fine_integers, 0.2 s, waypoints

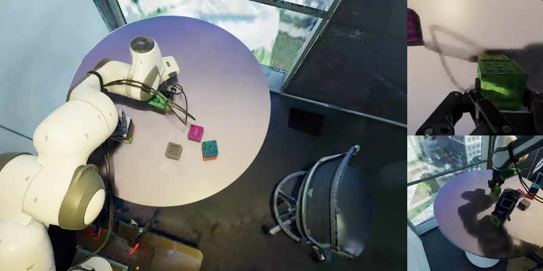R 709 0 93, -1 0 -100, 3 100 0, 55. Camera 321 -304 1051, 28 9 -95, 30 -95 0
70919,12,9261,-520,-31347,23,5466

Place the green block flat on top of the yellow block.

71335,13,8418,-533,-31358,17,1516
